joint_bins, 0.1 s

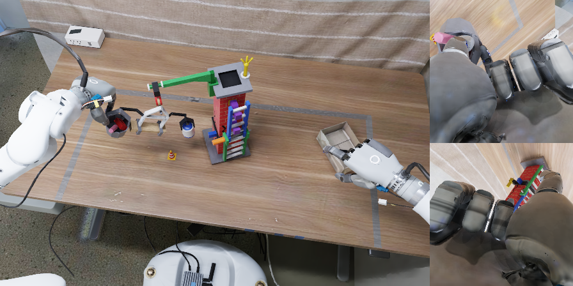R joints -79 -68 32 -92 -38 61 -5, 463 -329 275, 47 26 -84, -65 -54 -53, 59, tips -56 -128 236, -53 -199 236, -20 -143 134, 1 -143 131, 21 -149 124. L joints 23 79 24 -134 25 29 -64, 518 290 298, -7 25 -97, 99 15 -3, 10, tips -61 155 216, -61 174 217, -32 149 122, -11 151 120, 9 156 112. Camera 32 -62 1116, 47 6 -88, 12 -99 0

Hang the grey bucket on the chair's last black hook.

128 128 128 128 128 128 128 165 128 128 128 128 128 128 128 128 128 128 128 128 128 128 128 139 131 124 124 126 138 139 0 128 128 128 128 128 128 128 128 128 128 128 128 128 128 128
